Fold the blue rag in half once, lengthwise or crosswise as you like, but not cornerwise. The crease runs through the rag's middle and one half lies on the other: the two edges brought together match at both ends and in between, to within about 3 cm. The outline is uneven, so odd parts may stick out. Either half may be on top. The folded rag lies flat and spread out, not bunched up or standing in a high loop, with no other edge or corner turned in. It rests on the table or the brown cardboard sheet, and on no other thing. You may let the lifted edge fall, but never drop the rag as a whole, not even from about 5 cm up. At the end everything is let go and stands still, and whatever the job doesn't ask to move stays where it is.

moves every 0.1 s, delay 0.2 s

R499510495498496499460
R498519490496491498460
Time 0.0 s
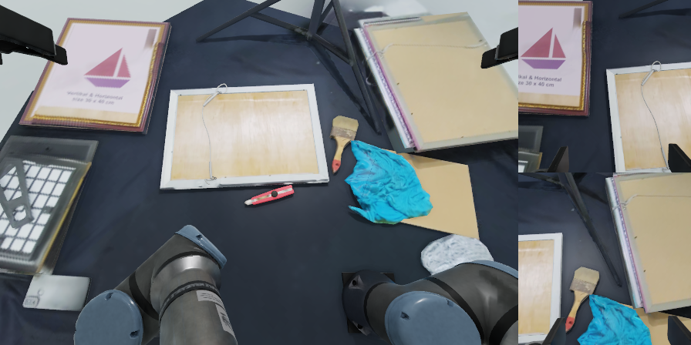C571 R586561315502588547600498499088 L421560317500588547600501498087

R496537481493483496460
R495552474490476494490
R494567466488469493466
R493578461486464492480
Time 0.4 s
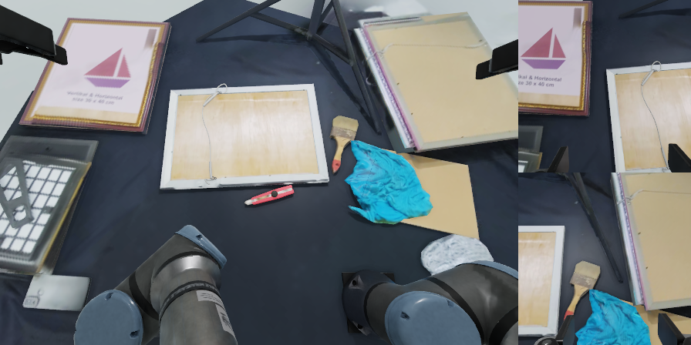C571 R586567312500590544600496508061 L421560317500588547600501498087

R492584457484461491493
R492588455484459491493
R491590453483458490500
R492591453483457490500
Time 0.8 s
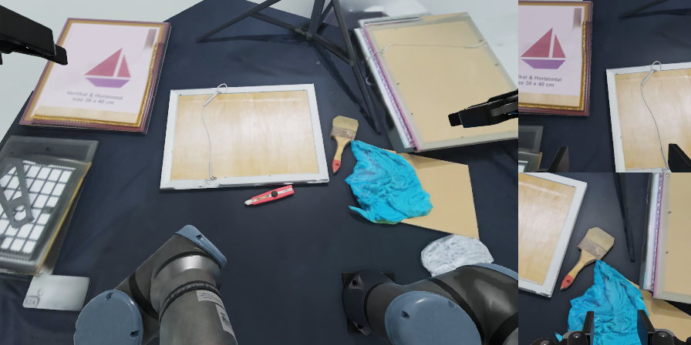C571 R584588301495595530590492542041 L421560317500588547600501498087

R491591453483457490500
R492591453483457490500
R493584456484461491500
R494577460485464492500
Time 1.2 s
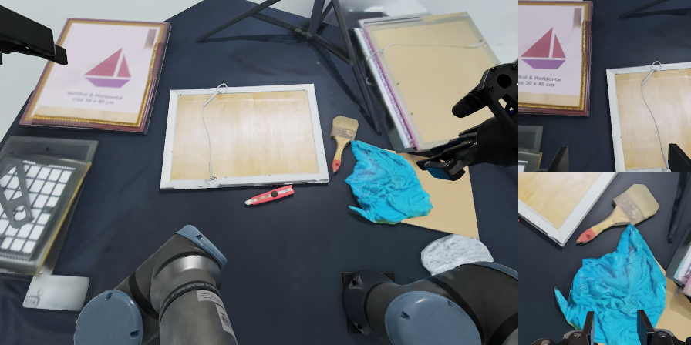C571 R582610290495599514569493572041 L421560317500588547600501498087

R495561468488471494500
R496548475491477495500
R497531484494485497500
R499519490496491498500
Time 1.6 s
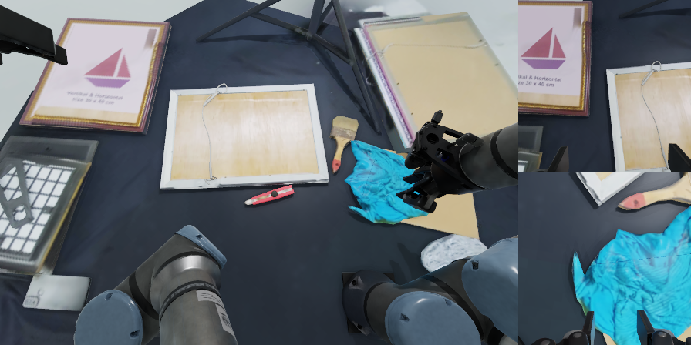C571 R580626282499600502548498588041 L421560317500588547600501498087

R499510495498495499500
R500505497
R500503499
hold
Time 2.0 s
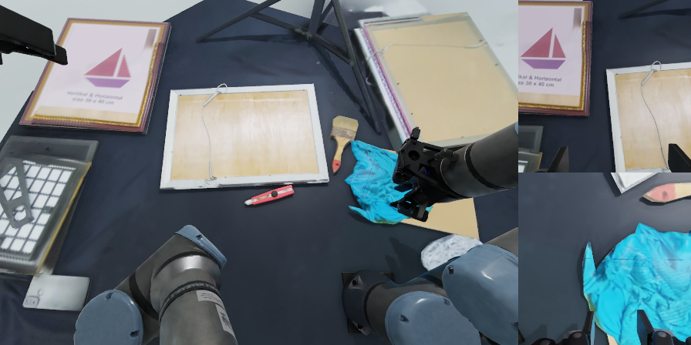C571 R580629280500600500543500590041 L421560317500588547600501498087

hold
hold
hold
hold
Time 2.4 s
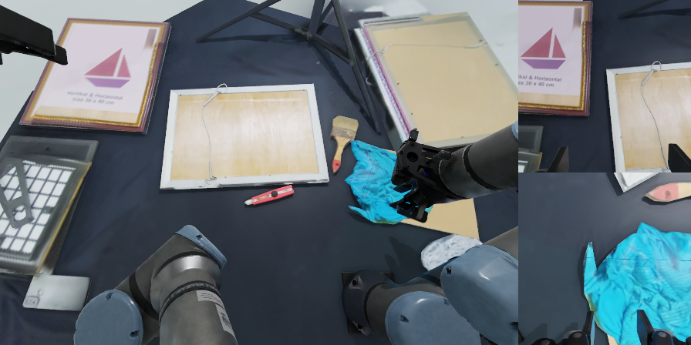C571 R580630280500600500542500591041 L421560317500588547600501498087

hold
R497506495
R494513491
R490527485
R487539480500501500500
R487550480
R488558482
R491555487
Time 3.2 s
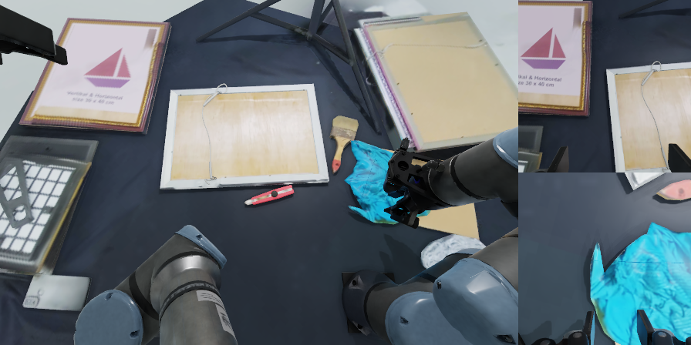C571 R577637276500600500543500590041 L421560317500588547600501498087

R494550491
R497539494
R498530496500501500500
R499520497
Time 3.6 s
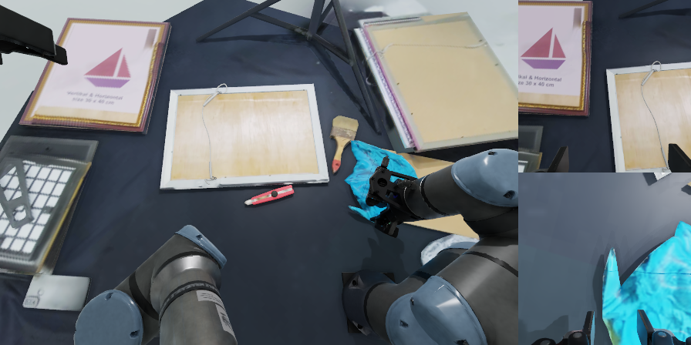C571 R575650274500600500543500590041 L421560317500588547600501498087

R500513498
R500507499500501500460
R500504500500501500460
R500502500500500500460
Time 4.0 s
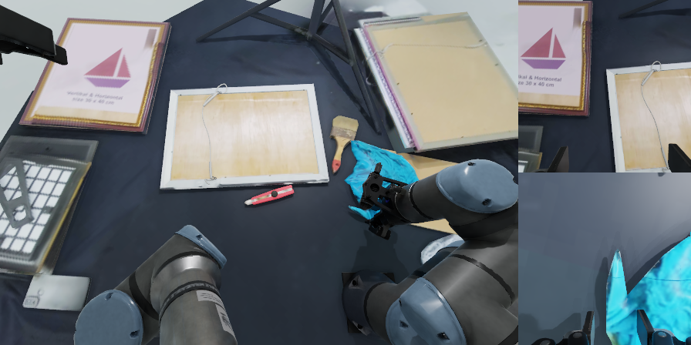C571 R575654273500600500544500590041 L421560317500588547600501498087

hold
R500500500500500500473
R500500500500500500487
R500500500500500500492
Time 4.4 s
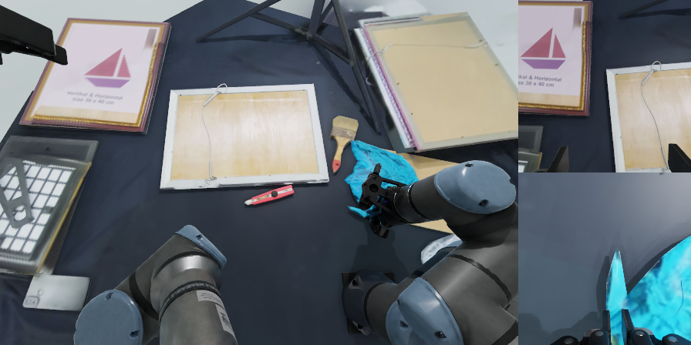C571 R575655273500600500544500590009 L421560317500588547600501498087

R500500500500500500492
R500500500500500500492
hold
hold
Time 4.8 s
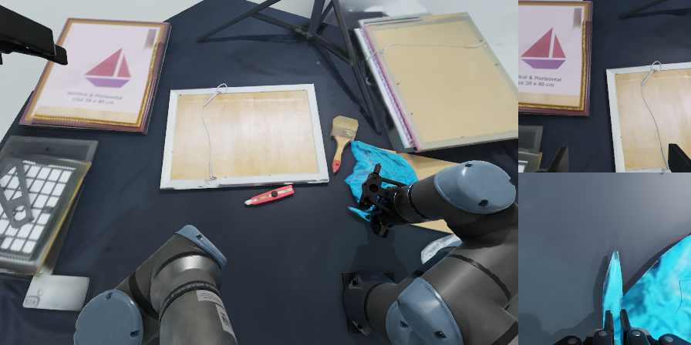C571 R575655273500600500544500590009 L421560317500588547600501498087

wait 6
R499495496499500501492
R499491493498500501492
R498480488495500503492
R498471486493500504492
R501457488489500506492
R503445492487500507492
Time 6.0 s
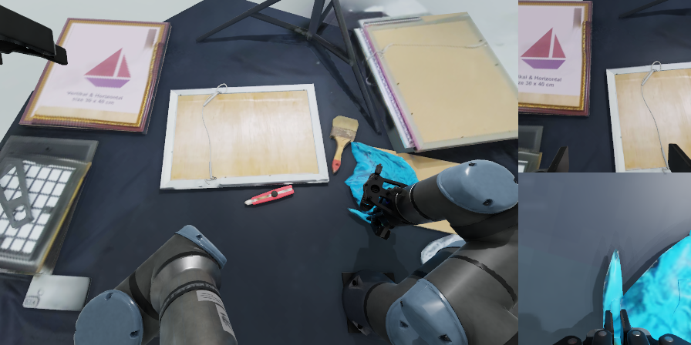C571 R575652271499600497544503590009 L421560317500588547600501498087

R509440506486500508492
R514439519486500508492
R519445533486500508492
R524451544486501508492
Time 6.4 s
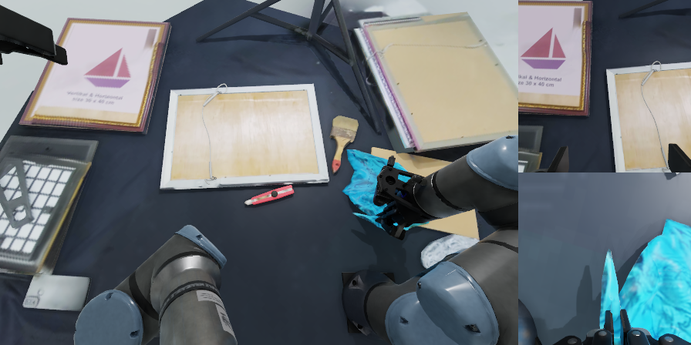C571 R577638271493599485543517589009 L421560317500588547600501498087

R528462552483501509492
R531471558481501511492
R533483561478500512492
R534493563476500514492
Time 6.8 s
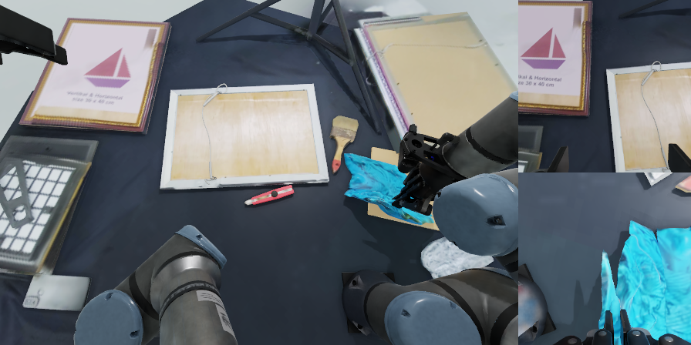C571 R583627282486595472542532585009 L421560317500588547600501498087

R534506563475500514492
R533516562474500515492
R530524556475501514492
R527530550477501513492
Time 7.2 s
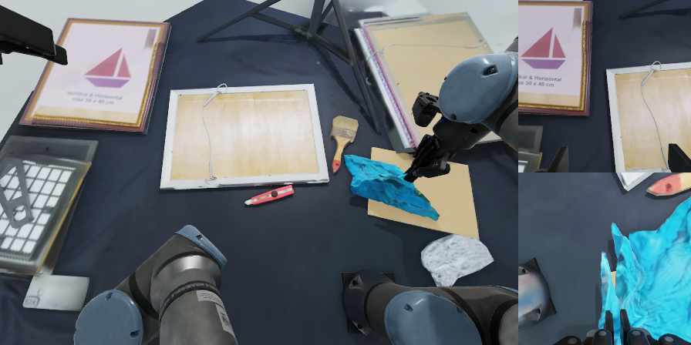C571 R590627297476585453536553577009 L421560317500588547600501498087

R522531540480501511492
R518530532483501509492
R513525523487500507492
R509520516490500505492
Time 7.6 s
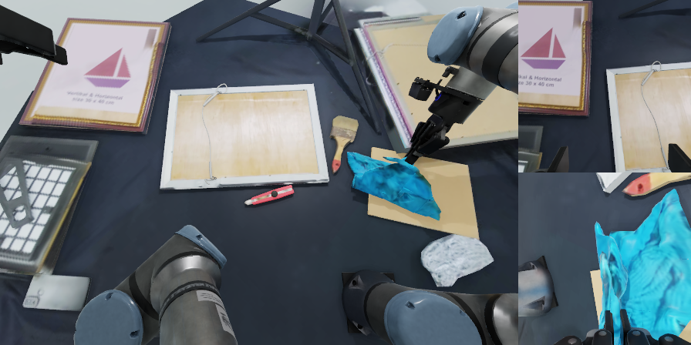C571 R596634307468572439531569566009 L421560317500588547600501498087

R506513510494500504492
R503508506496500502492
R502504503
R501502502
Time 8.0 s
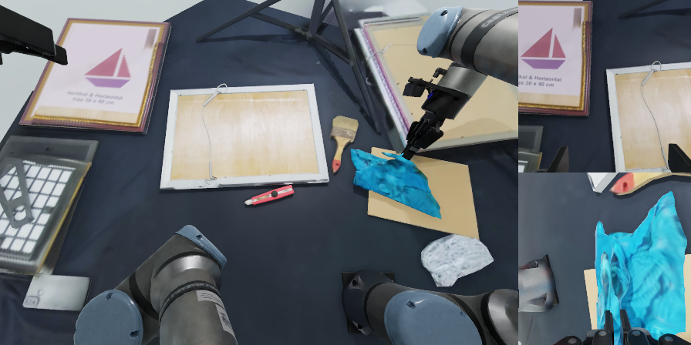C571 R598638310466567434528574561009 L421560317500588547600501498087

hold
hold
hold
hold
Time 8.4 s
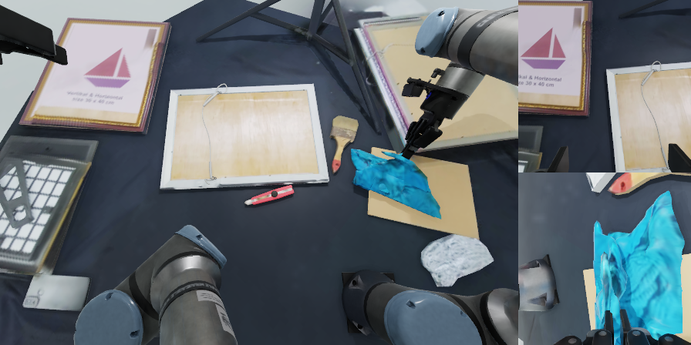C571 R598638311465567434528575560009 L421560317500588547600501498087

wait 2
R500499500500500500532
R501498501500500500532
R503493505500500500532
R504489509501500500532
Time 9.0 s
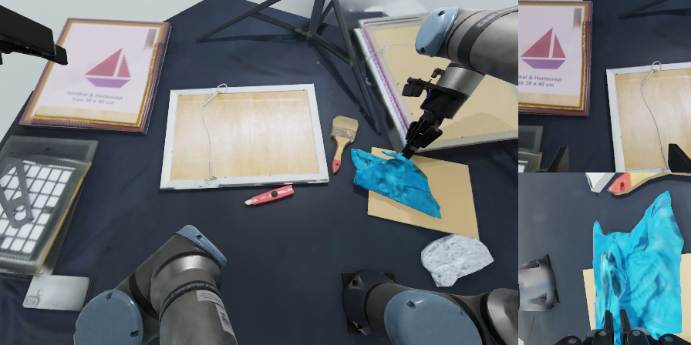C571 R598638311465567434528575560009 L421560317500588547600501498087

R508476516500500500520
R512464522500500500506
R513449525
R514438526
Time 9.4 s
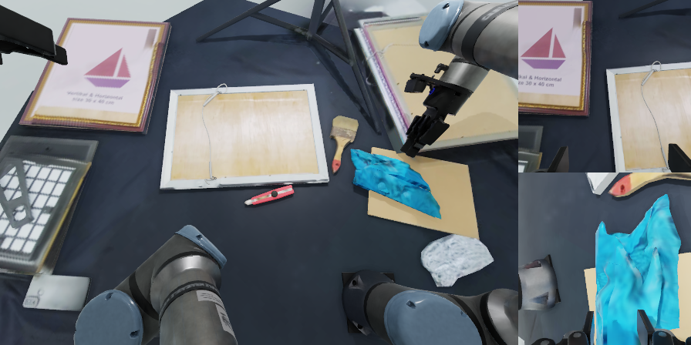C571 R599635313465567434528574560041 L421560317500588547600501498087

R512440521
R509446516
R506462510
R503476505
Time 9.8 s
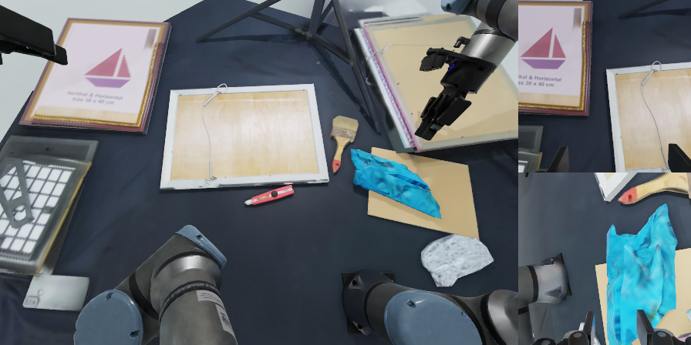C571 R602619320465567434528575560041 L421560317500588547600501498087

R502486502
R501493501
R501496500
R500497500
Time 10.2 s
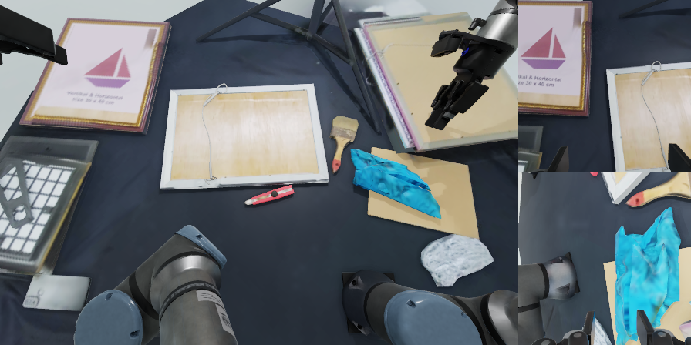C571 R603615320465566434528575560041 L421560317500588547600501498087

R500498500
hold
hold
hold
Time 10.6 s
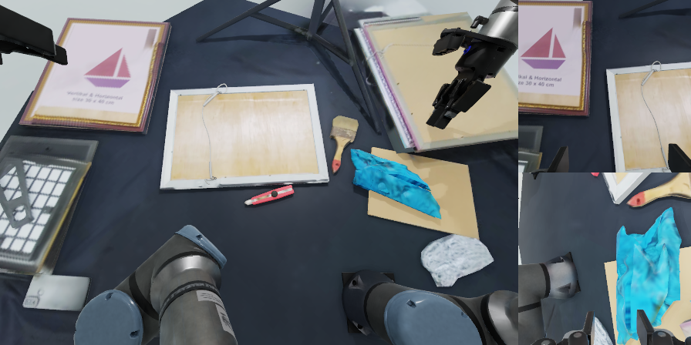C571 R603615321465567434528575560041 L421560317500588547600501498087

hold
hold
hold
hold
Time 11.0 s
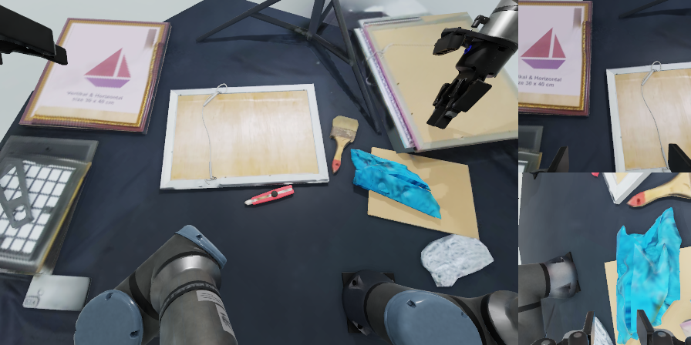C571 R603615321465567434528575560040 L421560317500588547600501498087

hold
hold
hold
hold
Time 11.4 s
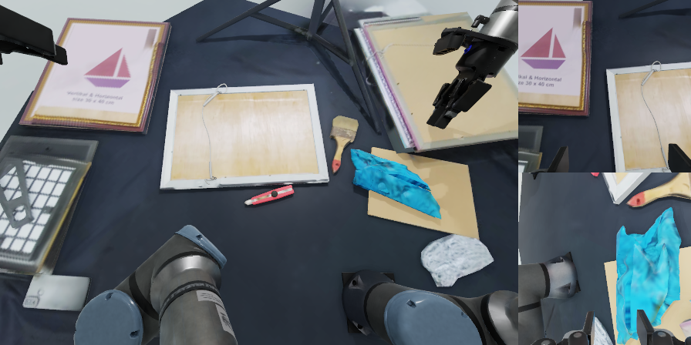C571 R603615321465567434528574560040 L421560317500588547600501498087

hold
hold
hold
hold
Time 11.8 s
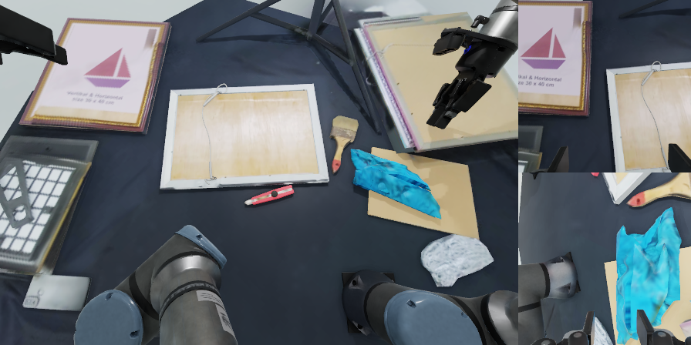C571 R603615321465567434528575560040 L421560317500588547600501498087

done
